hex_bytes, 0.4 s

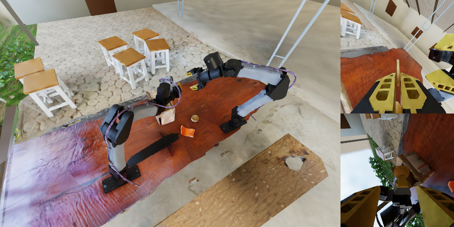R 118 516 655, -74 58 34, 42 79 -45, 66. L 49 568 656, 52 16 84, 74 -59 -34, 5. Camera 806, 0 79 62, 100 0 0

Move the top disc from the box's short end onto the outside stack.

8047FE7FE80080080045E7FC7FF8018037FC7F6FC0
